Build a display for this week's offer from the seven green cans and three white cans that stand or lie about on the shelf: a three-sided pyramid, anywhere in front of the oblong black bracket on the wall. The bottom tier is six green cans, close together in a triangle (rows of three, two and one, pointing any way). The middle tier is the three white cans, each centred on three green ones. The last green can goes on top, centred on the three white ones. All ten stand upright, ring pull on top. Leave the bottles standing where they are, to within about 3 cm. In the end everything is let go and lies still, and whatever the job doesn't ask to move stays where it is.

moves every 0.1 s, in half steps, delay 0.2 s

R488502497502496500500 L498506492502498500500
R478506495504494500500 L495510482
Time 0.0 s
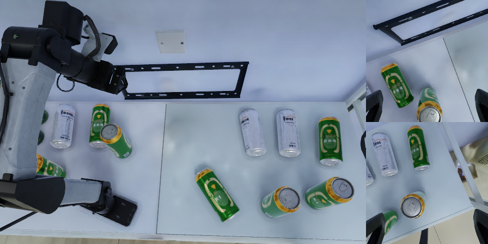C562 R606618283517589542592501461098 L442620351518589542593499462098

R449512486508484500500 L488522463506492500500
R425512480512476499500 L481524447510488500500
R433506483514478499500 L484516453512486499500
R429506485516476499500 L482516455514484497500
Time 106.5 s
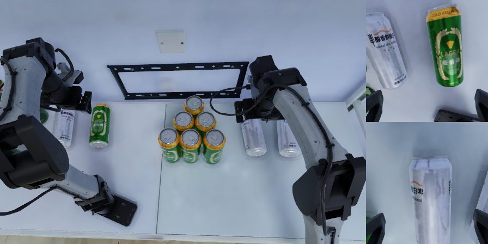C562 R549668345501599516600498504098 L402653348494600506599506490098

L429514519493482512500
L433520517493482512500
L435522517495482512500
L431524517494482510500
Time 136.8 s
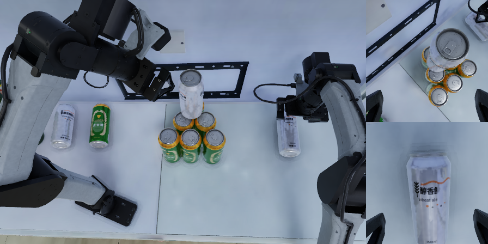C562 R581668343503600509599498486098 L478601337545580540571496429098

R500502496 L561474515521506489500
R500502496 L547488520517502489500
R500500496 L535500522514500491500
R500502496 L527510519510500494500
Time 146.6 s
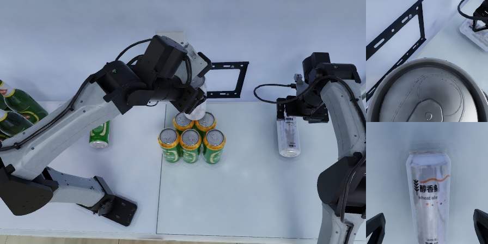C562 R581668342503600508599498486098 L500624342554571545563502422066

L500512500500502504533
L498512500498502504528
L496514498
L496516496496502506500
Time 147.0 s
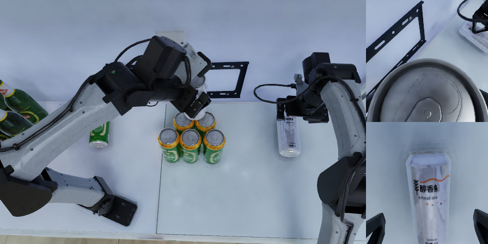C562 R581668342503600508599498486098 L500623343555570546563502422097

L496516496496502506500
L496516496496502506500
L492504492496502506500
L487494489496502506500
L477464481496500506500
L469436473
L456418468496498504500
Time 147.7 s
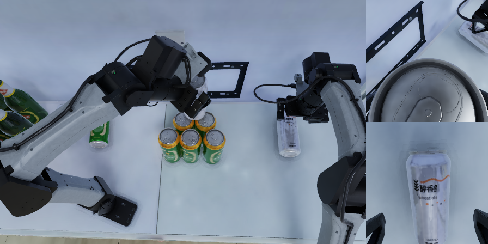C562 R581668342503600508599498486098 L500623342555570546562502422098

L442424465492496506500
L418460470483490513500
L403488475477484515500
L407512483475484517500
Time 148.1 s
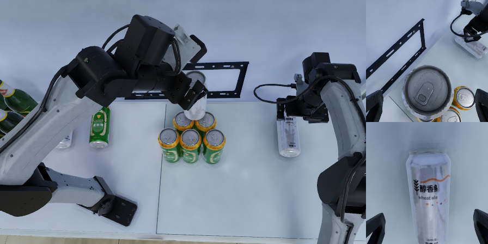C562 R581668342503600508599498486098 L496607340557567548563502422098

L409530484471482515500
L409536488471482513500
L402540493469478514500
L425532486475486511500
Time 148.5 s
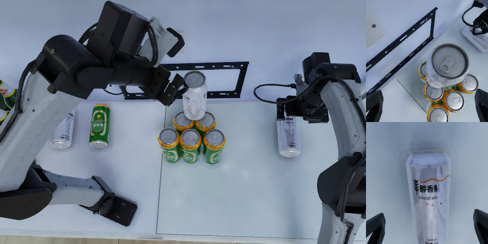C562 R581668342503600508599498486098 L483605340550573547570499428098

L429540485475488511500
L427546488473488511500
L412554494471482513500
L433548487475488513500
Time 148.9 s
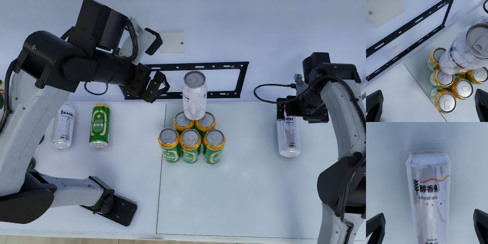C562 R581668342503600508599498486098 L472608341543578546578494437098

L437550485475490511500
L433550487475488511500
L418556492473482511500
L437546487475488511500
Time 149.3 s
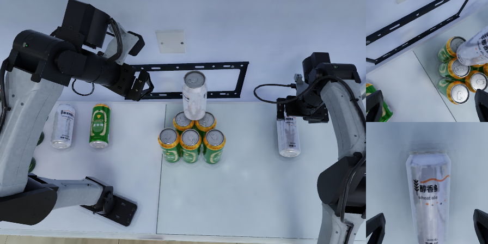C562 R581668342503600508599498486098 L460613343535583543584493446098

L441548485475490511500
L435550487474488509500
L420560492471482511500
L439552489472488509500
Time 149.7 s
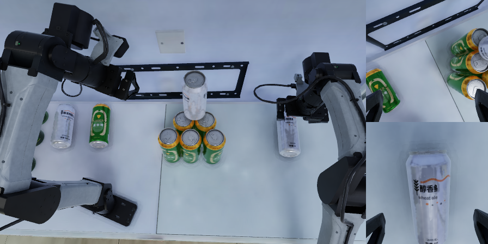C562 R581668342503600508599498486098 L450618345527587541589493455098

L445550489472490509500
L437556491470488509500
L422564494469482512500
L439554489470488509500
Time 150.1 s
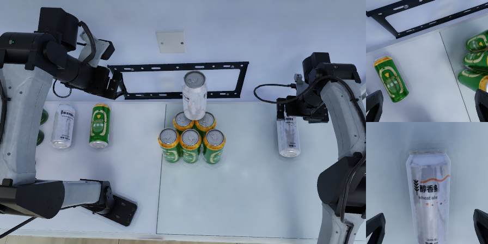C562 R581668342503600508599498486098 L439622347520590537593494465098

L441554489473488511500
L435554489473488511500
L420560492471482511500
L438550493474488509500
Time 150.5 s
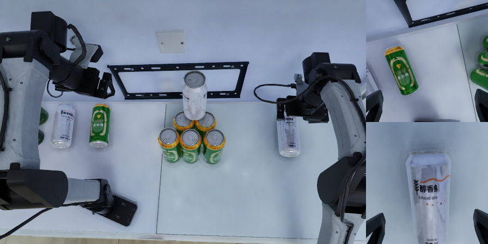C562 R581668342503600508599498486098 L429628349514594532596495474098

L438550493474488509500
L434552493477488511500
L420558496475482513500
L440552493476486509500
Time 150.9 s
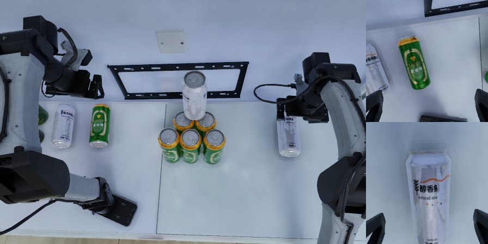C562 R581668342503600508599498486098 L419634350507596526598498483098

L440550495476488509500
L434552493477486511500
L420558494475484511500
L437550491476488509500
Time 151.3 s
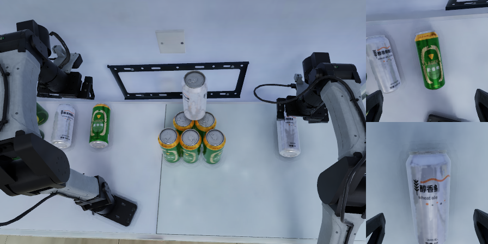C562 R581668342503600508599498486098 L409639352500598521600502491098

L439552491476488509500
L437554491477488511500
L426562492475484511500
L441556487476486507500
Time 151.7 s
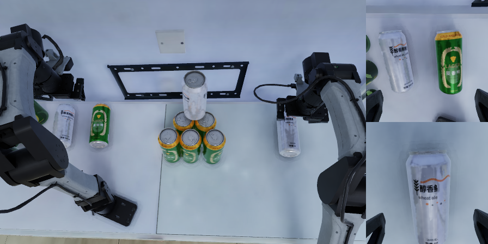C562 R581668342503600508599498486098 L399645354493598516600508498098

L443558487476488507500
L445558487478488507500
L441564487476488507500
L451560484478490507500
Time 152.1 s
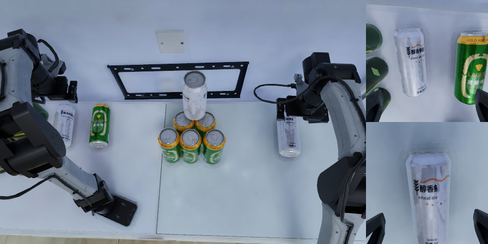C562 R581668342503600508599498486098 L389651356487599511599513505098

L467556482480494503500
L479552479482496501500
L485552477484498499500
L487550477484498499500
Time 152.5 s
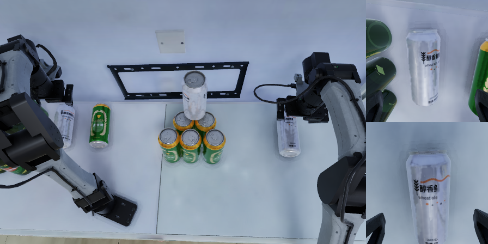C562 R581668342503600508599498486098 L382658357482598507598517509098

L491546476484498499500
L491540478484498499500
L493540476484498497500
L495540474482498495500
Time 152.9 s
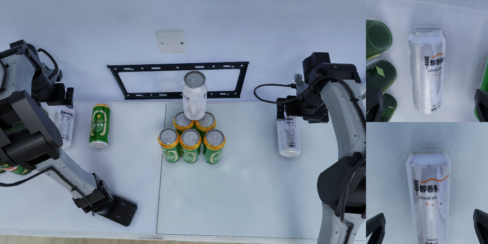C562 R581668342503600508599498486098 L380662357481598507598519510098

L497542472482498495500
L499540472482498495500
L501534470484498495500
L501528470484498495500
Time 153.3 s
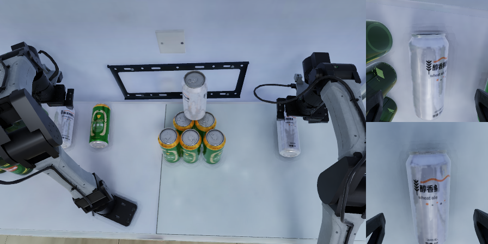C562 R581668342503600508599498486098 L380665358480598506598519510098

L501524470484498495500
L501522472484498495500
L503522472484500495500
L503522472484500495500
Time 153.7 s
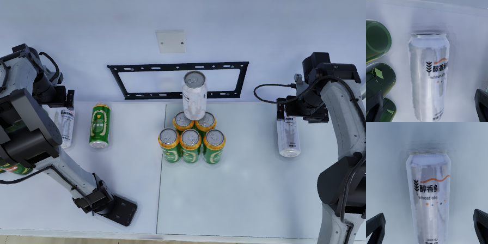C562 R581668342503600508599498486098 L379666358480598507598519510098

L503522470484500495500
L503522470482498495500
L505522470482498495500
L503522470482498495500
L505522470482498495500
L505522470482498495500
L505522470484498495500
L505522470484498495500
L505522470482498495500
L505522470484498495500
L505522470484498495500
L505522470484498495500
L505520470484498495500
L505520470484498495500
L503520472484498495500
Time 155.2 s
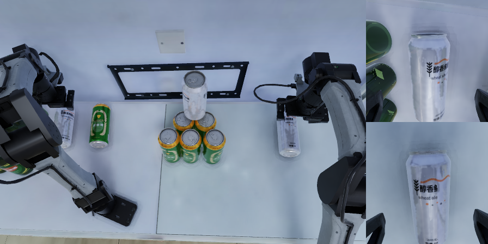C562 R581668342503600508599498486098 L379666358480598507598519510098

L505518472484498495500
L505518472484498495500
L505518474484498495500
L505518474484498495500
L505518474486498495500
L505516476486498495500
L505514474486498495500
L505514474486498495500
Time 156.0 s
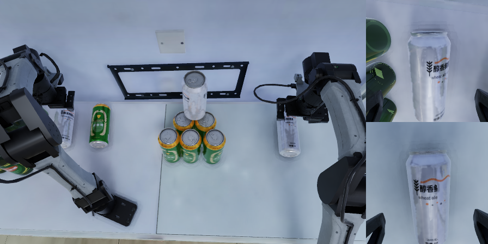C562 R581668342503600508599498486098 L379667357480598505598519510098

R502510506502500500500 L505514476486498495500
R503518514504500500500 L505516476486498495500
R505544512 L505514476486498495500
R506568508 L503514476486498495500
R506582502 L503514476486498495500
R506574506 L503514476486498495500
R506558508 L503514478488498495500
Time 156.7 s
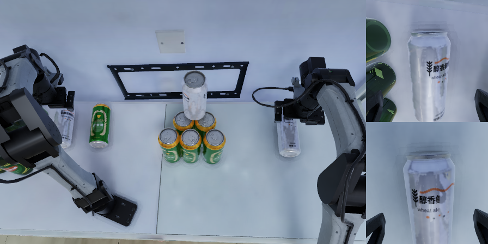C562 R581675343503600507599498486098 L379667357480598505598519510098

R506546508506500500500 L503514478488498497500
R506530506504500500500 L503512480490500496500
R506518504 L503508484490500496500
R506512500500500500460 L505508484490500496500
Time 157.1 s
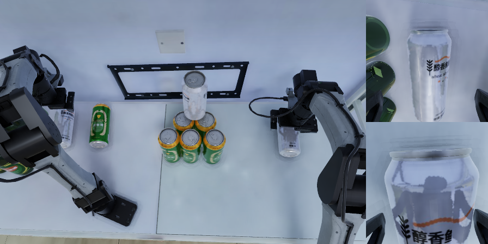C562 R581686342503600506599498486098 L379667357481598504598519510098

R506512494498500500460 L505508484490500496500
R504508494498500500460 L503508486492500498500
R502508494498500500460 L503508486492500498500
R504508492496500500460 L503508486492500498500
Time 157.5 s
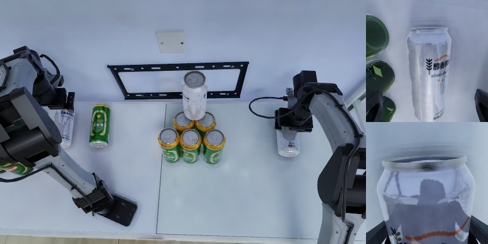C562 R582687343503600508599498485067 L379668356481598503598519510098

R502508492496500500460 L503508486492500496500
R502486500502500500490 L503508486492500496500
R504462508508500500490 L503508486492500496500
R504442508510500500490 L503508486492500496500
R504422506508500500490 L503508486492500498500
R504406506508500500490 L503506488494500498500
R504394506510500500490 L504506490494500498500
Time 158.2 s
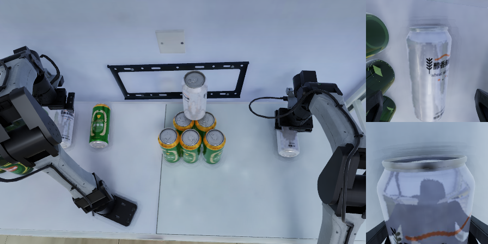C562 R582686343503600507599498485067 L379668356481598503598519510098

R504418502508500500490 L504506490494500498500
R504442492 L504506490494500498500
R504458492 L504506490494500498500
R504460496 L504506490494500498500
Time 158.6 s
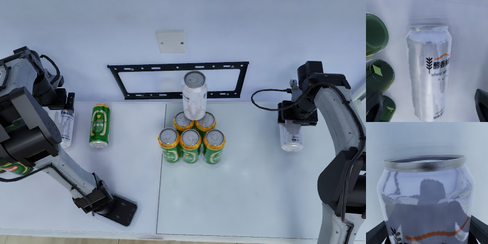C562 R582677345503599510599498485067 L379668356481598502598519510098

R504458502508500500490 L502506490
R504458504510500500490 L502504492
R504458504510500500490 L502502496
R504458504510500500490 L502502496
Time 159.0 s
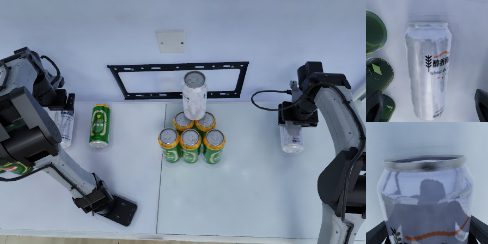C562 R582677343503600508599498485067 L379668355482598501598518509098

R504458504510500500490
R504458504510500500490
R504460504508500500490
R504468504508500500490
R502480502
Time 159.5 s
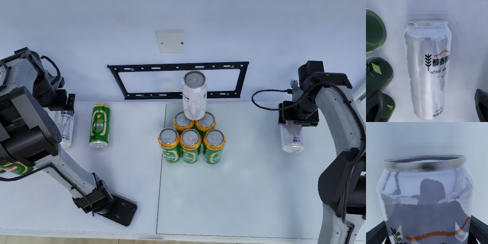C562 R582676344503600509599498485067 L379668355482598500598518509098

R500490502
R500496502
hold
hold
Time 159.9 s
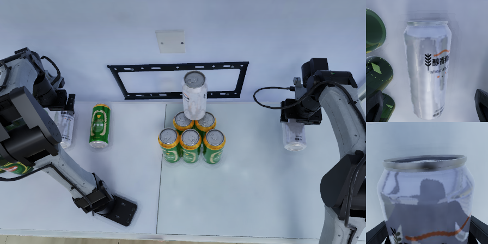C562 R582673344503599511599498485067 L379668355482598500598518509098

hold
R492490500504498504490
R486484501506496506490
R466470498515492515490
R448458499523488523490
R430446501532484531490
R418438510540482536490
R415432518546480538490
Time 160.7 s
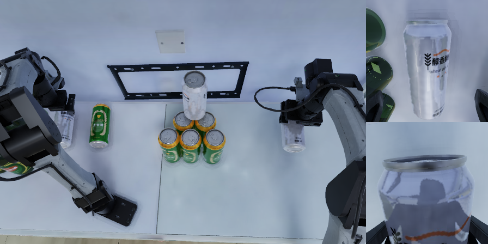C562 R579668341497599516599506487067 L379668354482598500598518509098

R409428522548476538490
R405424525550472538490
R403420527554470537490
R405416525556470535490
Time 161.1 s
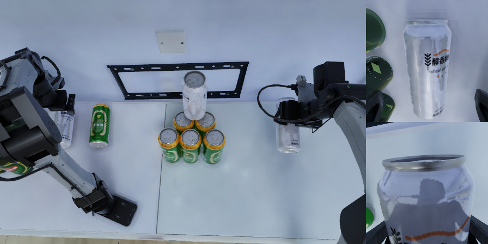C562 R570658338480593532597522496067 L379668354482598500598518509098

R405412525556468535490
R407406527560466533490
R407400527562466533490
R407398521564464531490
